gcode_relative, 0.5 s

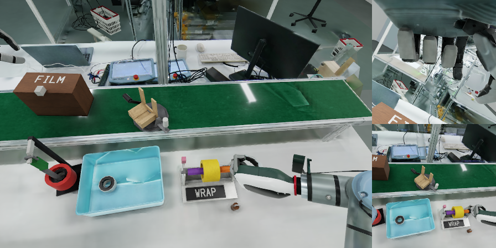R 421 -210 225, 85 7 -51, -9 100 0, 5, tips 26 101 181, 27 123 183, 32 113 125, 3 132 142, -23 143 118. L 589 485 491, 55 -67 -50, 78 63 0, 42, tips -21 89 196, -24 145 201, -19 114 125, -3 124 104, 16 127 84. Camera 154 25 818, 56 -4 -83, 1 -100 6

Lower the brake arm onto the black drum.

T1 G91 G1 X-18.2 Y-2.0 Z-8.2 A0.8 B-10.8 C-0.1 S5.5
T2 G91 G1 X0.0 Y0.0 Z0.0 A0.0 B0.0 C0.0 S47.8
